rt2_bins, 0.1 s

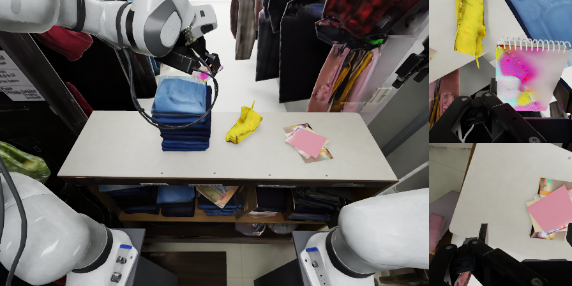R 429 -588 338, 0 0 -100, -34 94 0, 87. L 510 42 340, 39 -27 -88, 57 82 0, 65. Camera -106 2 705, 63 2 -78, 1 -100 -1

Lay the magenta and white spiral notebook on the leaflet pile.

0 128 128 128 128 128 128 0 126 107 121 128 128 123 139
